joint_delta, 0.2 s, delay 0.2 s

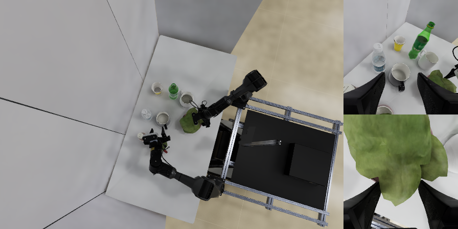R joints 54 90 -55 -7 48 25, 205 -72 74, 17 11 -98, 52 -86 0, 67. L joints -7 105 -97 -53 67 65, 429 102 244, 27 -78 -57, -87 -45 21, 56. Camera 313 180 1351, 6 -17 -98, -95 -32 -1

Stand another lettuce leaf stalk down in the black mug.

R503480465505557495498 L500500500500500500499
